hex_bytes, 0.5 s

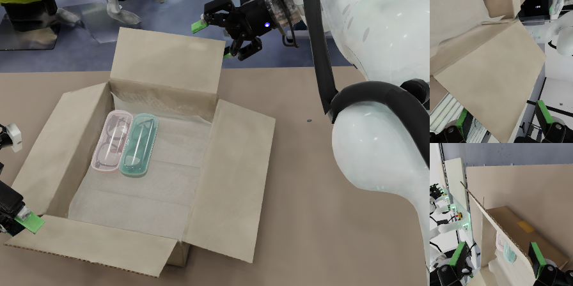R -23 655 792, -85 52 -2, 52 85 0, 87. L -276 657 342, 76 52 -39, 47 -85 -22, 86. Camera 826, 0 78 62, 100 0 0

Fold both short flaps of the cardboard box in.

40556A7D370F7F37F7002AB7A1B628877AB863B00F
